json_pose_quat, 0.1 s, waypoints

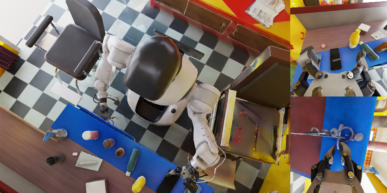R 338 -238 784, 75 61 -24, 19 16 97, 12. L 452 348 1082, 93 -25 -26, -25 -97 1, 120. Camera 284 68 2112, -17 -10 -98, -49 87 0
{"right": {"position": [0.338, -0.238, 0.784], "rotation": [0.264, 0.337, 0.713, 0.555], "gripper": 0.012}, "left": {"position": [0.452, 0.348, 1.082], "rotation": [0.083, 0.788, -0.097, 0.602], "gripper": 0.120}}

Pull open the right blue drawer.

{"right": {"position": [0.291, -0.237, 0.783], "rotation": [0.261, 0.332, 0.713, 0.559], "gripper": 0.000}}
